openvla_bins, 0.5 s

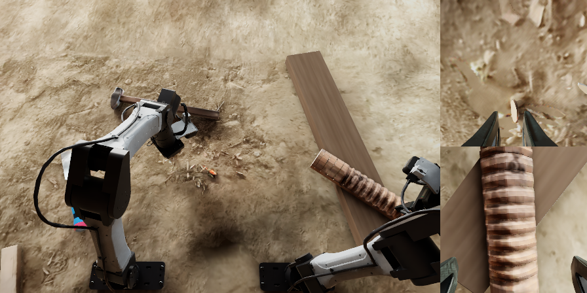R 482 123 701, -28 18 94, 65 -69 33, 96. L -162 14 895, 0 40 92, 64 71 -30, 22. Camera 853, 0 -40 -92

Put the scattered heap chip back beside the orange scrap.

128 128 128 128 127 129 251 128 130 132 128 128 128 59
